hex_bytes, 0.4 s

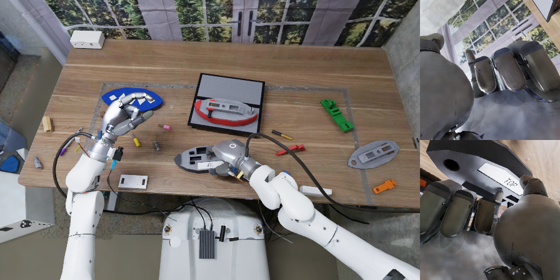R -9 805 285, -32 95 -1, 9 2 -100, 34, tips -68 -142 227, -67 -186 228, -31 -144 132, -12 -150 120, 3 -158 114. L -179 585 376, 99 -7 12, -11 12 99, 38, tips -70 141 222, -69 189 223, -29 146 128, -12 151 120, 5 160 111. Camera 855, -1 91 42, 100 2 0

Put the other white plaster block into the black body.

7E17FF7088078037FC9F47F980C8037FA7F3803800800800800800800800800800800800800800800800952800800800800800800800800800800800800800800800
